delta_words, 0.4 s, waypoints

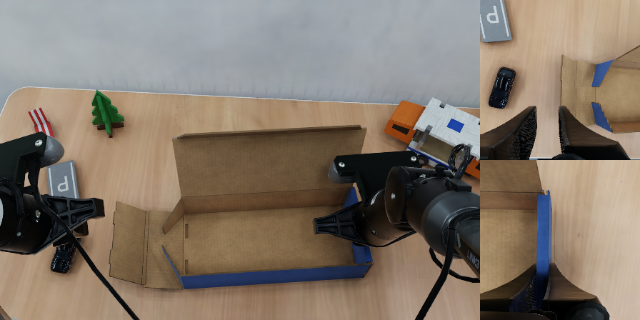R 178 612 286, -3 96 28, 100 1 7, 9. L -214 518 245, 24 91 34, 95 -29 11, 22. Camera 655, 0 83 56, 100 0 0

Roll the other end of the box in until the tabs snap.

R right 1 down 6 near 6 tipnear 2 ccw 1 close 9 L left 1 down 34 away 10 tipnear 2 cw 4 tipright 4 close 1
